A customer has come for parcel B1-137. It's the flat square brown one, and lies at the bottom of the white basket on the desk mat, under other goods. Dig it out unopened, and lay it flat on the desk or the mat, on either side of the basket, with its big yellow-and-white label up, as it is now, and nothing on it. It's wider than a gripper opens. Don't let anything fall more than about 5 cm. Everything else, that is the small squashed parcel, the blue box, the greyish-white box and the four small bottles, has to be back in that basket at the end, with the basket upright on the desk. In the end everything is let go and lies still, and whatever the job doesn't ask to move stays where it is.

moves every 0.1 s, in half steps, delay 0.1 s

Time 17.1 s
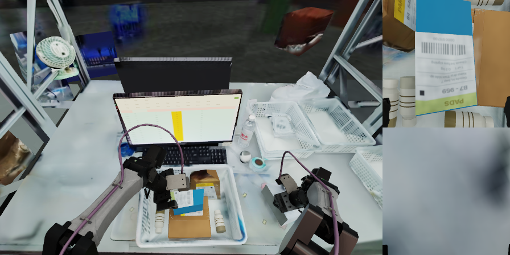C547 R595699330487596527596505527065 L487678329546589504511499401090

R524516520512502492500
R522512519510502493500
R519510513508502494500
R518506511507502497500
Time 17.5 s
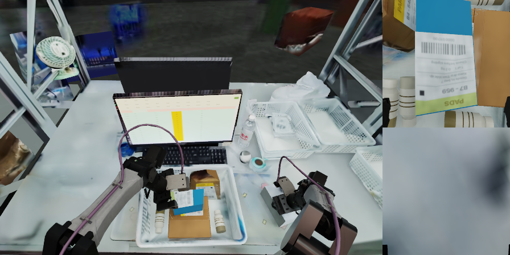C547 R596705331489595528596504527065 L487678329546589503511498401090

R517504512507502497500
R517500512507502497500
R516500510507502497500
R515504509507502497500
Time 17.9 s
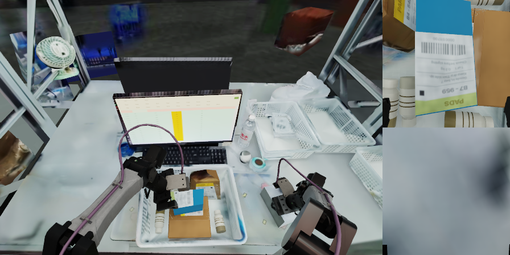C547 R597707331489595529596503526065 L487678329546589503511498401090

R512502508
R511500506
R511500506
R511500506
R511500506
R511500506
R511500506
R511500506
R511500504
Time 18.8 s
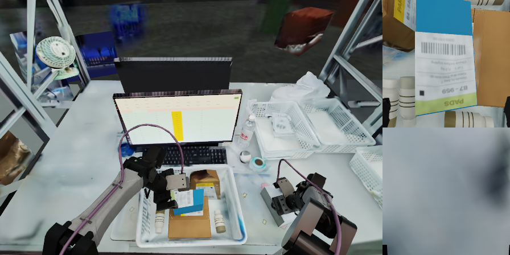C547 R597707332490595530597502526065 L487678329546589503511498401090

R508500503
R505500502
hold
hold
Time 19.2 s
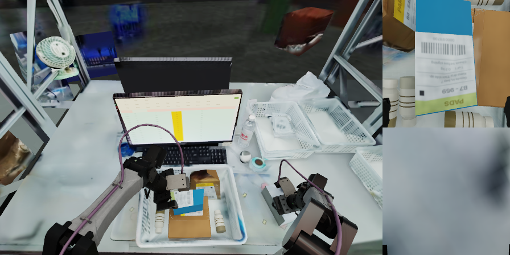C547 R598707332490594533597501525065 L487678329546589503511498401090

hold
R500498500497498499525
R500498500497498499525
R500496500497500499515
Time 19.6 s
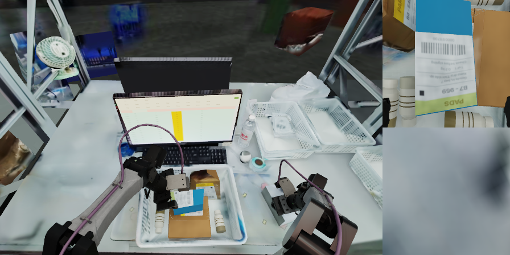C547 R598708332491594532597501525081 L487678329546589503511498401090

R498490501
R496462502
R495436503
R487410500
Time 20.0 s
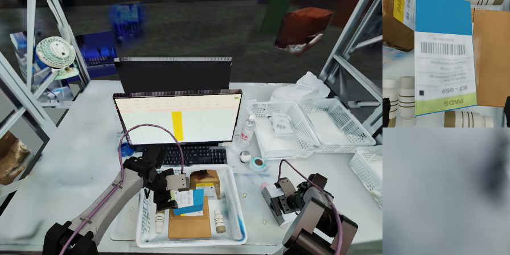C547 R599707332491595531597501525089 L487678328546589503511498401090

R473400495
R463408486
R447418480496500506500
R437426474494502507500
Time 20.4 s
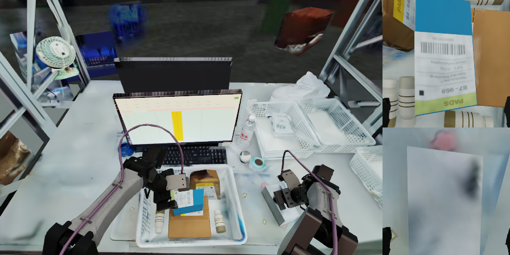C547 R598693333494594534596497526089 L487678328546589503511498401090

R430426473494502507500
R424434469496504506500 L512516503
R418444465495504504500 L525530506500498500500
R417458463495506504500 L533542509
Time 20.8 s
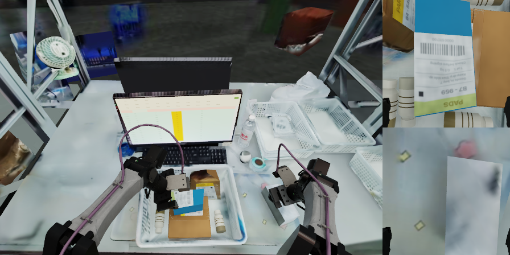C547 R588682331492594534596498528089 L488678328546589503510498401090

R415478458494506505500 L531552510501494502500
R412496452492508506500 L528554513503494501500
R410510449490510507500 L530554517504494500500
R435508459494510505500 L521540517504494500500
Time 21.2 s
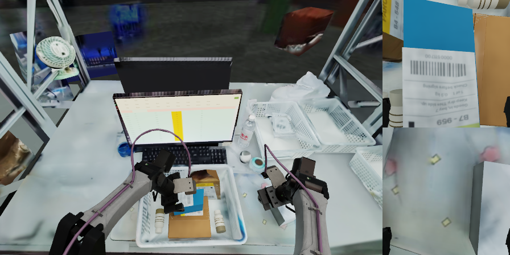C547 R575677327492594534595498530089 L493686328545589501510496401090

R440506461495512504500 L518536516504494498500
R435508464495512504500 L516536515505496497500
R419510458495508503500 L516544510
R439508464495510503500 L512538508
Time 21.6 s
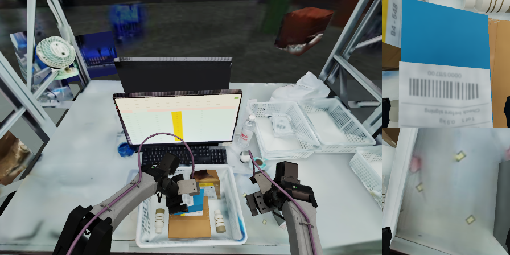C547 R563678323491594533595499530089 L496691330545589503512497401090

R445510466492514502500 L510528508
R440512466489518501500 L509520509
R431514464489516501500 L508520507
R438512467484522499495 L503520503503498501495
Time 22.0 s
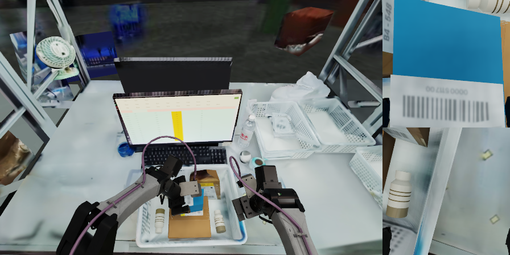C547 R551678319491595531595499531089 L498695330546589503512498401090

R453512473481528498495 L501516502501498502495
R462512480480528496490 L499510503501498502490
R473502488487526495490 L496510502501498502490
R480494494489524496490 L498508501503500501490
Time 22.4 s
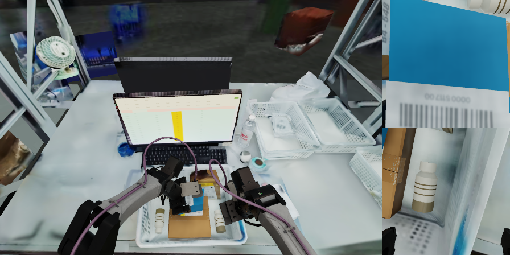C547 R541681315493597521596501526079 L498696330545589504513498401080

R483494497489522496490 L499506503502500499490
R483496497489518496490 L498506501502500499490
R485498496489516496490 L498504501500500500490
R487496495489514496490 L499502503502500499490
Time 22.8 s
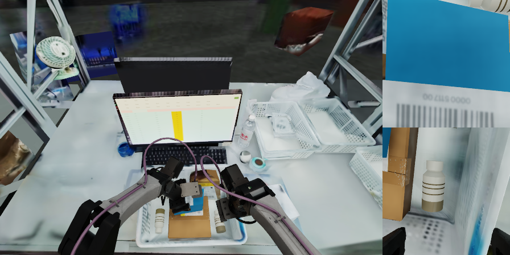C547 R537681315496599516598501519064 L498697330545589504513498401067

R493494494494512496494 L499502503502500499490
R491496495494510496500 L499502503502500499490
R490496493494510496500 L499502503502500499490
R491496495494508496500 L499502503502500499490
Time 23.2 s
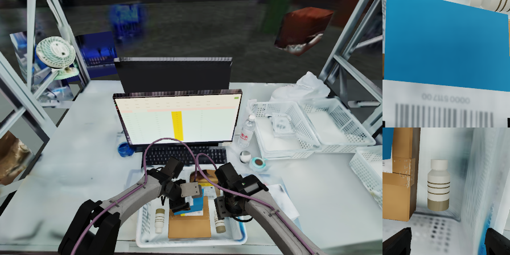C547 R535682315498599512599500515057 L498697330545589504513498401061

R496494495497508497500 L501502502502500499495
R502494495499506498500 L501502502502500499495
R503492497 L501502502502500499495
R503492497 L501502502502500499505
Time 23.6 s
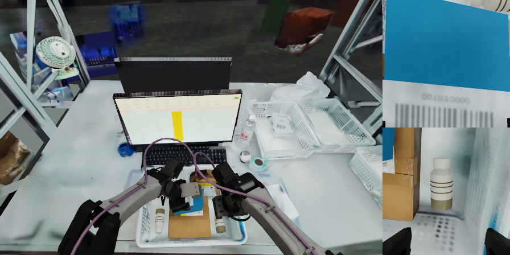C547 R534682315498599510599500513057 L498697330545589504513498401060

R503492497
R503494497
R501496497
hold
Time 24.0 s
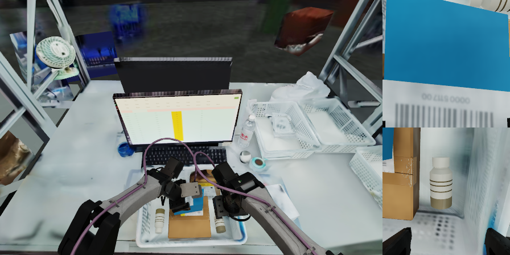C547 R534681314499600510599500512057 L498697330545589504513498401060

hold
hold
hold
L495476503
L492448502
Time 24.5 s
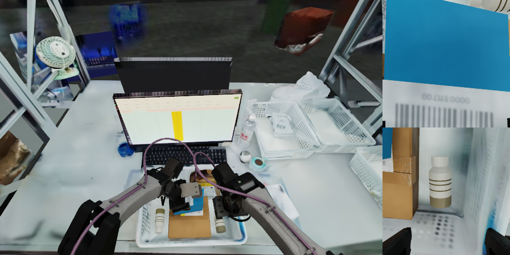C547 R534681314500600510599499512057 L498697330545589504513498401060

L487420501
L485392500
L485380505505500496500
L469380499505494496500
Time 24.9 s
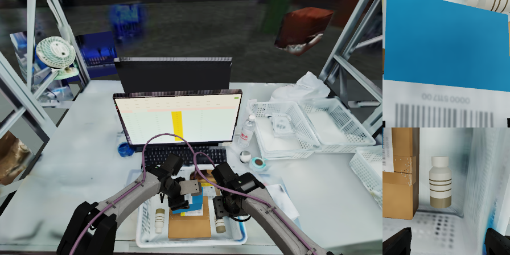C547 R534681314499600510599499512057 L497690330544590503513497401060

L453390489503490497500
L455412483499490498500
R496520500499500498500 L441428481501484497500
R493542499500502496500 L429442480501478497500
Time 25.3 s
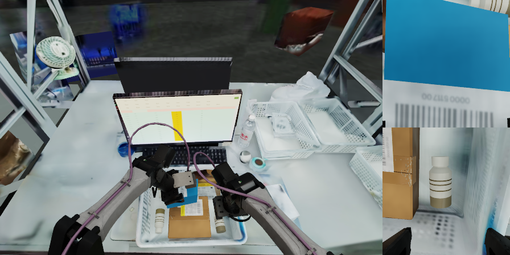C547 R534681314500600510599499512057 L491678331544590506519497402060

R493552499499504494500 L427452481503476497500
R495570498498506492500 L421462477501472497500
R493576503500506491500 L419472473499470498500
R491580504500506491500 L417478477499470498500
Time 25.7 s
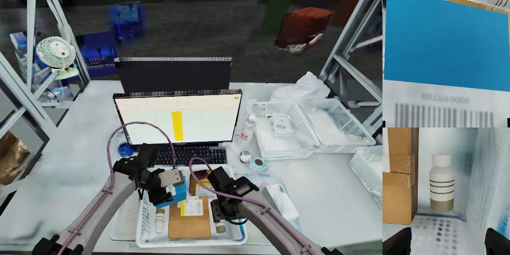C547 R533687313502599510599497512057 L480674330543589513532499405060

R494576505501506493500 L414478476501468497500
R497570508502506495500 L417476477501468497500
R499564507503506497500 L420476475501470497500
R501562506 L420476475503472497500
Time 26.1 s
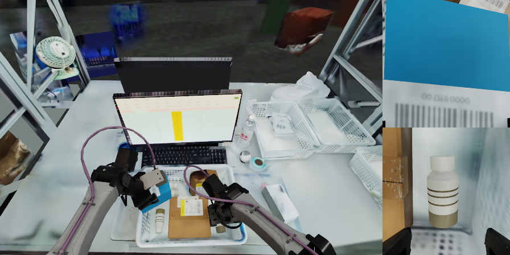C547 R531697313506599510599493511057 L465673328539590521550498414060

R500562504 L420478475503472497500
R502560504 L424480473503474497500
R502560504 L428478473503474497500
R503558501 L430478473502474495500
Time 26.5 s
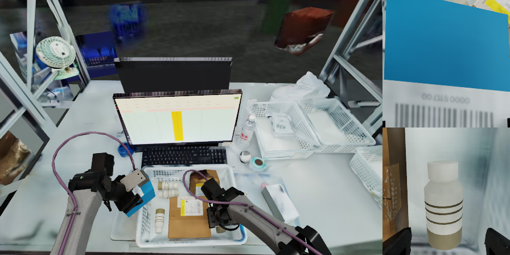C547 R531704314506599510599493510057 L450672326533590528567499425060

R503556501 L434478475504476494500
R504550498 L436488475504476494500
R504542498 L437496478506478493500
R505534497 L459496482506486493500
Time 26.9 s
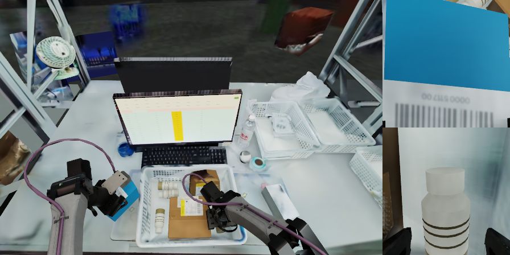C547 R531710314506599511599493509057 L435672323527591533579499439060

R506526495498502496495 L476518487506492495500
R507522492497502497495 L489540494508496494500
R508520490497502497490 L492542497508496494500
R510518489496502495490 L494544505512498497500
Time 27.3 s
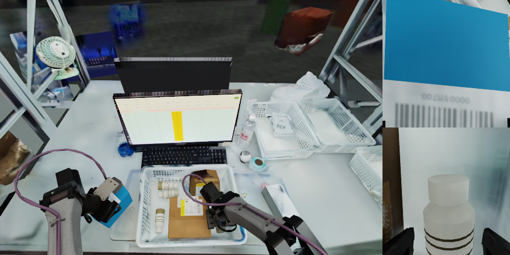C547 R530712315505599512599494509050 L429680320525591532584496446060

R512518488496502495490 L498544514515502500500
R510516489496500495490 L502558514514504498500
R507510492497500497490 L502534514514502498500
R503504497499500498490 L498534521515502500500
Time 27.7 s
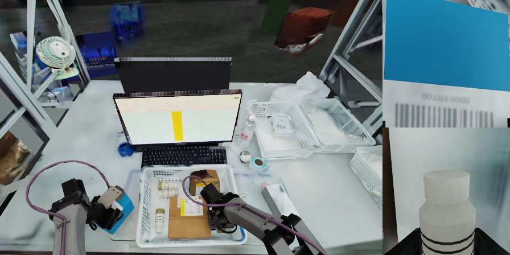C547 R531713314506599511599493509037 L429692318525591532584495447060

R503504497499500498495 L497536523515502500500
R503504497499500498495 L500546520512502497500
R503504497499500498495 L501538517512502497500
R503504497497500499505 L500524520514502498500
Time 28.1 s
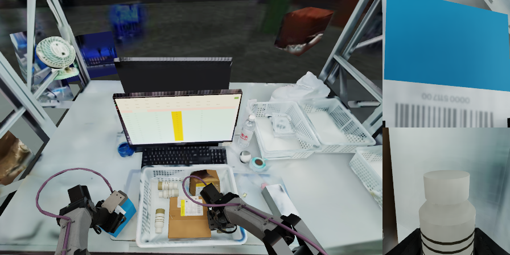C547 R531713314507599511599492509037 L429701318525591532584496447060

R504504498 L499514522514502498500
R504504498 L500510520512502497500
R503504497 L501506517512502497500
R503504497 L502504514511502495500
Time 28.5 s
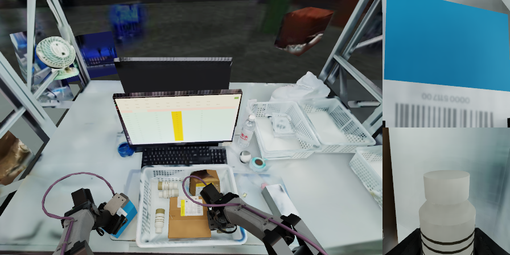C547 R531713314507599511599492509037 L429707319524591534585497447060

R503504497 L504502514509502496500
R504504498 L504498514508502494500
R503504497 L504498514508502494500
R503504497 L506502508506502495500
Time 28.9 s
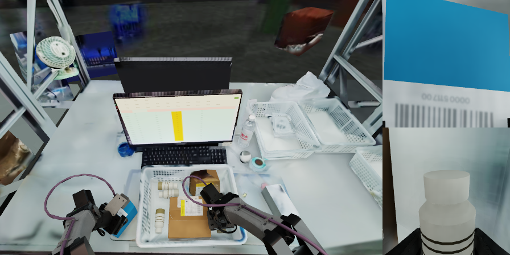C547 R531713314507599511599492509037 L428709320524590535584499446060

R503504497 L505502506505502496500
R503504497 L505500502
R504504498 L505500502
R503504497 L505498502
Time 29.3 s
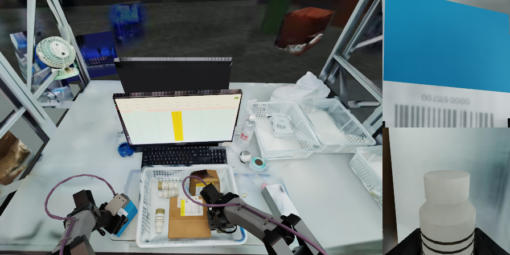C547 R531713314507599511599492509037 L428710320525590537584499446060

R503504497 L505498502
R503504497 L505498502
R504504498 L505500502
R504504498 L505500502
R503504497 L504500500
R503504497
R503504497
R503504497
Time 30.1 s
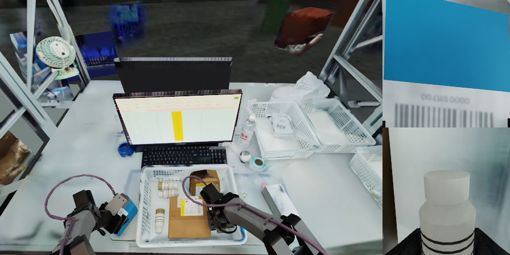C547 R531713314507599511599492509037 L429710321525589537584499446060

R503504497
R503504497
R503478497 L500498500499500498530
R501452497 L500498500499500498530
R500422500 L498496501500498500519
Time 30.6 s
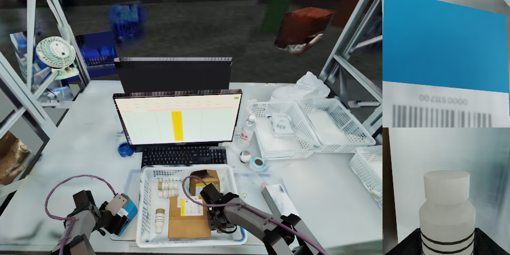C547 R531713314507599510599492509037 L429710321527589538584498445080

R495396504 L496494500
R493384508506500504500 L494496501
R496370502 L494468501
R501358493 L494440501
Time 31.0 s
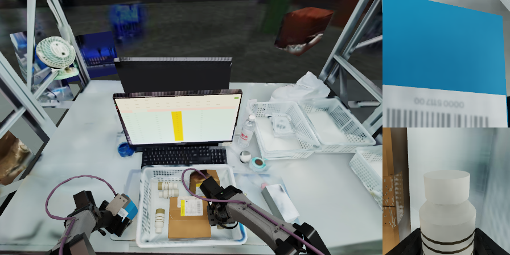C547 R530701315507599511599492509037 L430710321528588538583497445089

R505356491 L502400504
R510364489 L510374502
R534400487495498498500 L529380496496500502500
R553430491495496498500 L543400484490502498500
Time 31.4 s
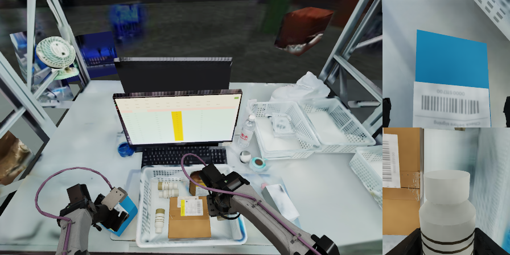C547 R529683317506599513599493509037 L429696323525587542583502445089

R557450494496496500500 L545430477486502498500
R562460505498490501500 L539450475485504500495
R565462516503486505500 L538458478486508504495
R573466524505484506500 L536462483488512508490
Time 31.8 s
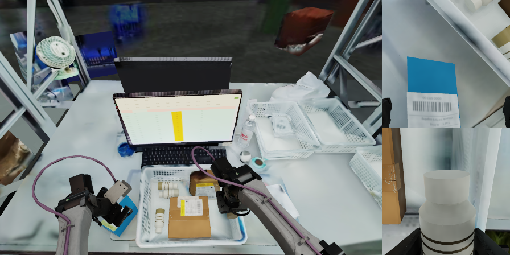C547 R539679318509599508599490507037 L437685323530588538580499440087

R573466526507482506500 L534470487492518510490
R570468527508478507500 L531478490494520511490
R568468533508476507500 L530486488493524514490
R542468529510478508500 L518488492495518513490
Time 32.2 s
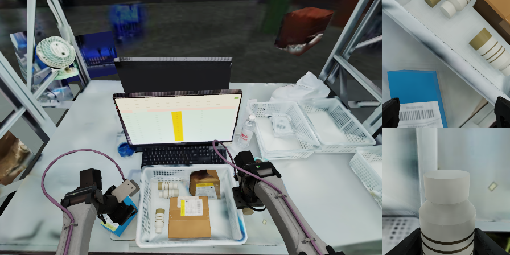C547 R554678320510599505599490508037 L444682321533589531572498431073

R540480534510478507500 L520488495496522515492
R545494536510478507500 L527490496496528515500
R545498536510484507500 L527490496498528514500
R537520533511486506500 L529488496499530516500
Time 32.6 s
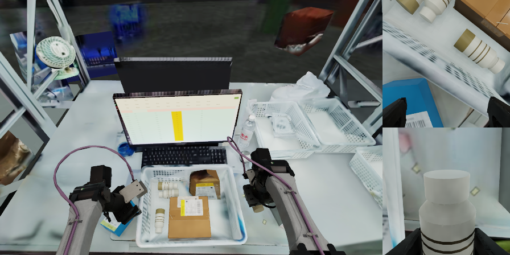C547 R564679323508600505599491513037 L450682321535591524561498421063

R521540528511484506500 L530488497499532516500
R510546522510486507500 L528488498500530515500
R504554522511490506500 L524490500500528515500
R499556527513492505500 L523490498500528515500
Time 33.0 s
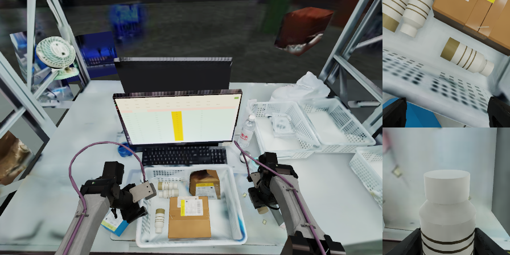C547 R568688324508600504598492517037 L456682320535592518547499412063

R496566526513494505500 L528488498499530516500
R495542528513496505500 L515488500500520513500
R496542530516496506500 L517488499500522513500
R498548534518496505500 L523488498500526515500
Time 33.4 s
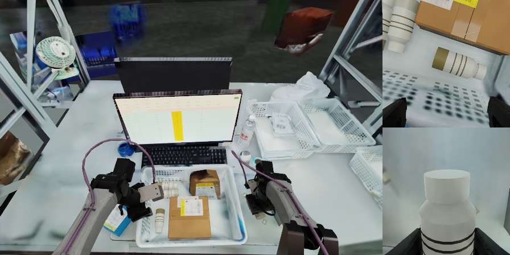C547 R569700323508600503598492519037 L462682320535593511534499406063

R495556527516496506500 L528488498500530515500
R496556526513496505500 L534492498500534515500
R497546532515498504500 L536494497499538516500
R497528537518498505500 L535510499499536516500
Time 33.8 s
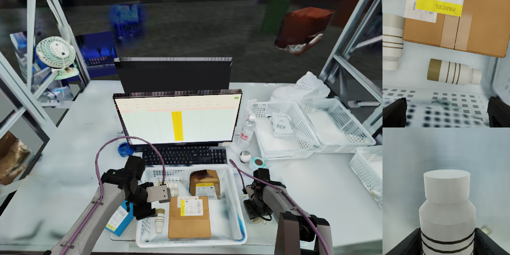C547 R568712322507600503598492519037 L468682320533594504517498402063

R498514534515498504500 L529524500500530515500
R497502532515498504500 L513544500503518512500
R496502530513498505500 L506552504505510511500
R497500528511498506500 L500556504504504509500
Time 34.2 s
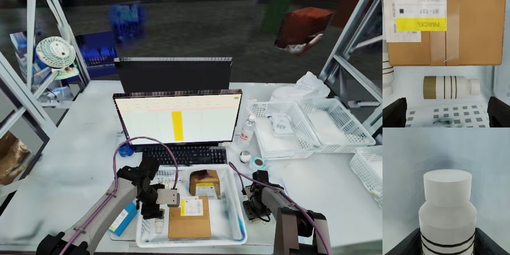C547 R569714323508600505598492519037 L474687319531595497502497400063

R496500526511498506500 L500546509506504508500
R496500526511498506500 L500536513508502507500
R496500526511498506500 L499528512508502507500
R496500526511498506500 L498522510505500506500
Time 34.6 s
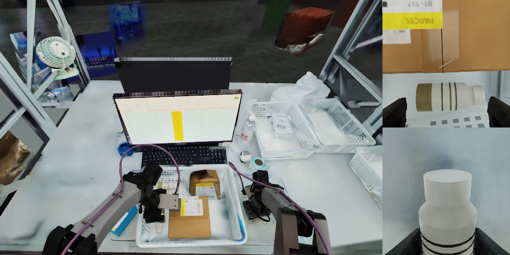C547 R569715323508600505598491519037 L475695318530595497501496400063

R496500526511498506500 L497520508505500506500
R496500526511498506500 L496516506503500507500
R496500526511498506500 L495516504503500507500
R496500526511498506500 L496516502502500508500
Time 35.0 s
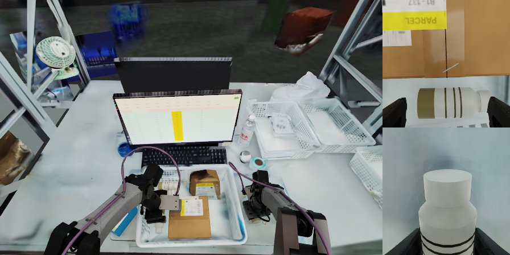C547 R569715323508600505598491519037 L475698319530595498500498400063

R496500526511498506500 L496518502502500508500
R496500526511498506500 L496512500502500508500
R496500526511498506500 L494506501502500508500
R496500526511498506500 L494502501502500508500
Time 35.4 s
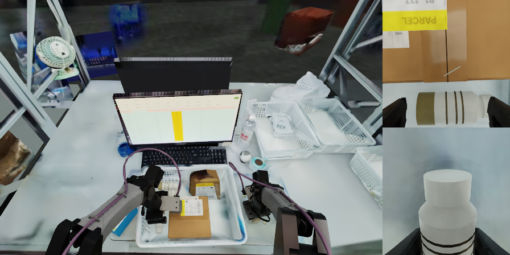C547 R569715323508600505598491519037 L476700319530595498500498400063

R496500526511498506500 L494500501502500508500
R496500526511498506500 L494500501502498508500
R496500526511498506500 L494500501502498508500
R496500526511498506500 L494500501501498506500
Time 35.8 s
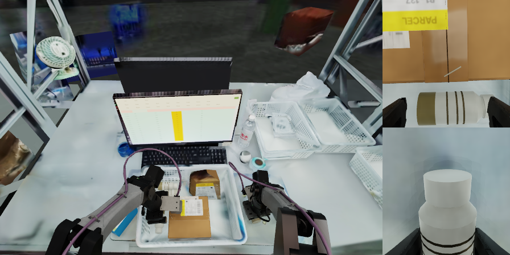C547 R569715323508600505598491519037 L476700319529596498500498400063

R496500526511498506500 L494500501
R496500526511498506500 L496498500
R496500526511498506500
R496500526511498506500
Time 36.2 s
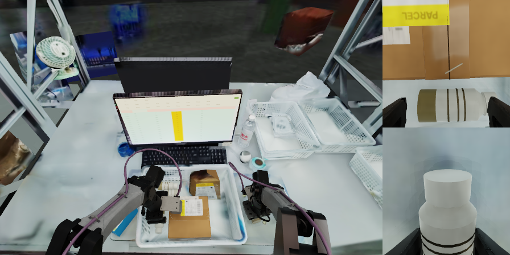C547 R569715324508600505598491519037 L475701319527596499500499400063

R496500526511498506500
R496500526511498506500
R496500526511498506500
R496500526511498506500
